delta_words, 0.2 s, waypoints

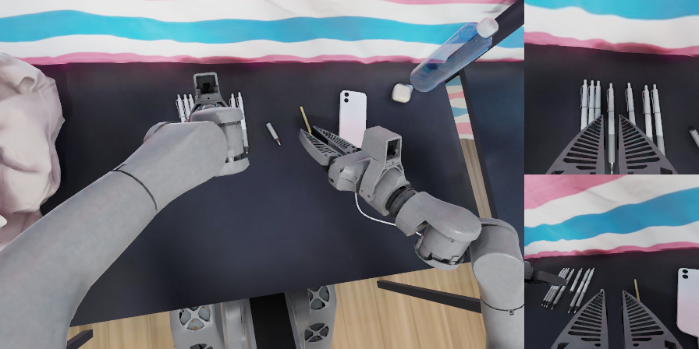R 206 689 236, -44 61 66, 90 29 33, 26. L -18 749 272, -8 92 40, 98 0 18, 21. Base. Camera 779, 14 97 20, 99 -14 0

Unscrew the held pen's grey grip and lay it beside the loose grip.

R open 2 L right 1 up 1 away 3 tipaway 0 open 2 B500500500
